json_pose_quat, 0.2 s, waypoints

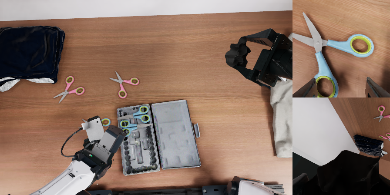R 325 -211 387, 61 51 -60, -79 41 -46, 68. L 217 188 35, 58 16 -80, 35 -93 7, 50. Camera 29 33 896, 36 -1 -93, -4 -100 0
{"right": {"position": [0.325, -0.211, 0.387], "rotation": [0.448, -0.541, 0.712, 0.021], "gripper": 0.068}, "left": {"position": [0.217, 0.188, 0.035], "rotation": [0.024, -0.932, -0.179, -0.314], "gripper": 0.050}}

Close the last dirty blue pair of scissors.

{"right": {"gripper": 0.028}, "left": {"position": [0.224, 0.194, 0.043], "rotation": [0.053, -0.884, -0.324, -0.333], "gripper": 0.051}}
